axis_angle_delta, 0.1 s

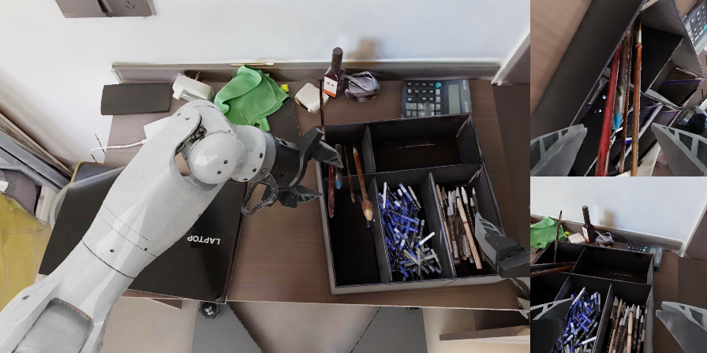R 356 -295 236, 77 24 -59, 29 -96 -1, 79. L 442 -49 144, 8 -68 -73, 60 -55 58, 57. Camera 170 -3 843, 37 8 -93, 4 -100 -7

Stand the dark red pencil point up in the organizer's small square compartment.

left position: -0.1 1.8 2.4; rotation: 0.35 0.94 0.04 0.1; gripper: 5.8
